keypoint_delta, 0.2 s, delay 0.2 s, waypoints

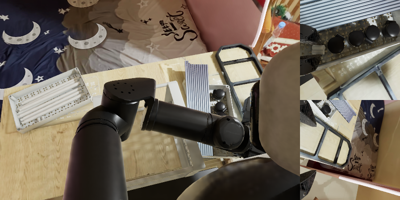R 530 575 406, -46 60 65, 83 4 56, 92. L 281 736 202, 10 95 28, 94 0 -33, 19. Camera 767, 0 89 45, 100 0 0

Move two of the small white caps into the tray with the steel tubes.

L500506500513500495487500504
